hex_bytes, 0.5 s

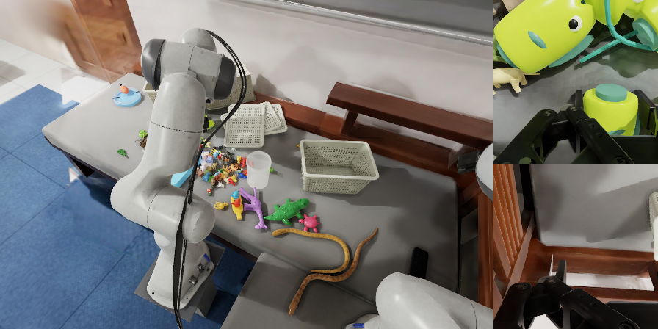R 551 485 360, 19 89 42, -92 1 39, 88. L -219 849 925, 1 100 -3, -52 3 85, 53. Camera 859, 0 77 63, 100 0 0

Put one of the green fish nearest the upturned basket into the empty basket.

8008008008008008000008187CA6A37F27F87FEDA5
